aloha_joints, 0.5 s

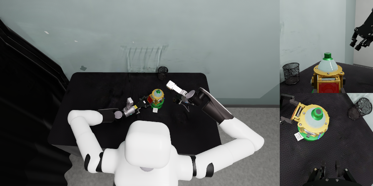R joints 78 65 -76 -116 61 62 10, 466 -196 224, 49 25 -84, 77 -57 28, 22. L joints -70 37 124 -84 -71 -46 7, 480 -15 135, 56 -83 -1, -83 -56 -1, 53. Camera -100 23 1249, 50 3 -87, 5 -100 0
[-1.225, 0.649, 2.167, -1.474, -1.246, -0.808, 0.126, 0.79, 1.358, 1.141, -1.324, -2.020, 1.057, 1.090, 0.179, 0.33]

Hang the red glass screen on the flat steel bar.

[-1.033, 0.566, 2.033, -1.264, -1.199, -0.988, 0.057, 0.19, 1.358, 1.141, -1.324, -2.020, 1.057, 1.090, 0.179, 0.33]
